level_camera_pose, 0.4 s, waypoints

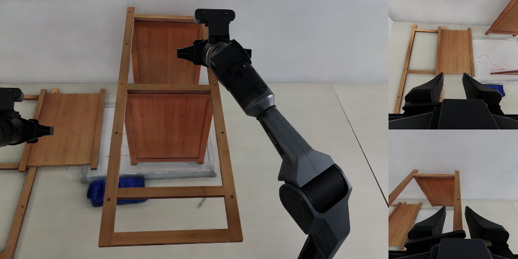R 76 483 604, -6 56 83, 100 0 7, 42. L -361 646 454, -3 83 56, 100 0 5, 42. Camera 860, 6 80 60, 100 -8 0
R519621401494556583600500507042 L410662363497583556600500505042

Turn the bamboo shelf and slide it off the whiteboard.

R520628401494559580600500506042 L410662363497583556600501505042
